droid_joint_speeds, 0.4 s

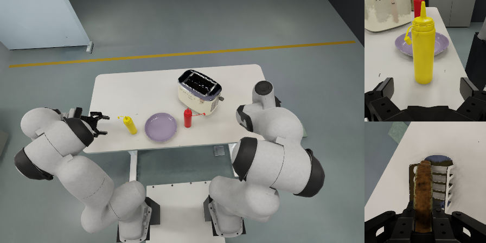R joints -28 -7 3 -144 -29 158 95, 487 -490 113, 28 -34 -90, -57 70 -43, 12. L joints 29 20 13 -116 -47 78 105, 426 380 104, 0 -93 -37, -100 0 1, 85. Camera -82 -31 1036, 48 -1 -88, -5 -100 -2

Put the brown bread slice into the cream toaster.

[0.13, -0.38, 0.02, 0.04, 0.34, -0.44, -0.26, 1.00, 0.00, 0.00, 0.00, 0.00, 0.00, 0.00, 0.00, 0.00]
